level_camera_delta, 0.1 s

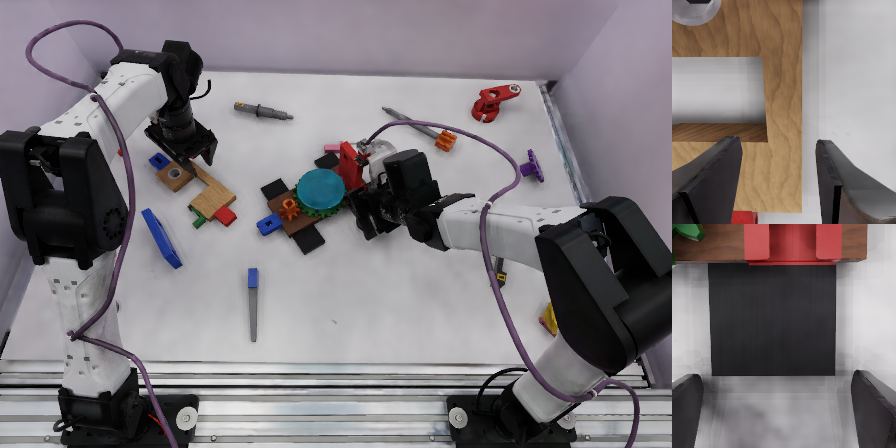R 98 685 376, -38 73 56, 83 0 56, 64. L -261 648 465, -20 97 16, 64 1 77, 34. Camera 704, 3 89 46, 100 -3 0

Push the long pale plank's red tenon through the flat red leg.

R489497515503500502501 L501498501501500499499
